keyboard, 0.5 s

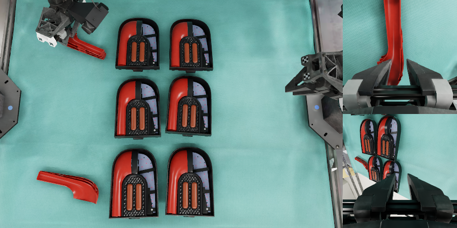R 253 576 189, -58 81 0, 81 58 -4, 20. L -269 756 386, -9 97 -23, -40 -24 -88, 27. Camera 791, 1 97 23, 100 -1 0

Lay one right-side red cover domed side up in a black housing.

L> x27
